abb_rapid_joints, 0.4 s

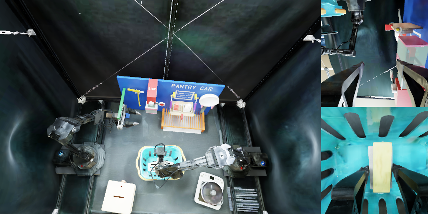R joints 11 35 -9 -23 69 109, -25 16 30, 38 2 -93, 4 -100 0, 36. L joints 67 1 52 -101 73 -37, 204 155 206, -9 -99 -9, 100 -9 0, 53. Camera -231 66 1244, 45 -4 -89, 1 -100 5
T_ROB_R: MoveAbsJ [11.5,34.9,-9.0,-23.3,68.7,109.3], vmax, fine, tool0;
T_ROB_R: g_MoveTo 35.6;
T_ROB_L: MoveAbsJ [67.1,0.9,51.8,-100.9,73.2,-37.3], vmax, fine, tool0;
T_ROB_L: g_MoveTo 52.7;

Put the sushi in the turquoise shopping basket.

T_ROB_R: MoveAbsJ [11.4,34.7,-7.8,-23.3,68.0,108.9], vmax, fine, tool0;
T_ROB_R: g_MoveTo 48.1;
T_ROB_L: g_MoveTo 52.8;
